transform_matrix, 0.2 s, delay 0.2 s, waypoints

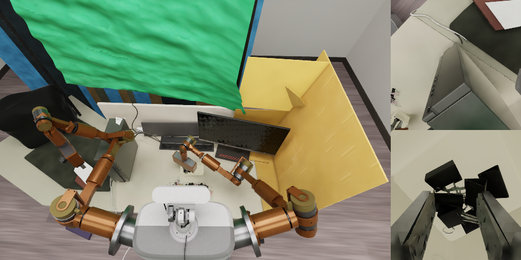R 409 41 30, 0 0 -100, -54 -84 0, 23. L 282 534 429, -3 3 -100, 70 72 0, 84. Camera -144 -50 1318, 56 2 -83, 0 -100 -2
right matrix: 0.843 -0.538 0.002 0.409 -0.538 -0.843 -0.004 0.041 0.004 0.002 -1.000 0.030; gripper: 0.023
left matrix: -0.714 0.699 -0.031 0.282 0.698 0.715 0.034 0.534 0.046 0.003 -0.999 0.429; gripper: 0.084

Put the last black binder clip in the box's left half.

right matrix: 0.846 -0.533 0.011 0.409 -0.533 -0.846 -0.002 0.041 0.010 -0.004 -1.000 0.060; gripper: 0.033
left matrix: -0.715 0.699 -0.029 0.282 0.698 0.716 0.033 0.534 0.044 0.004 -0.999 0.429
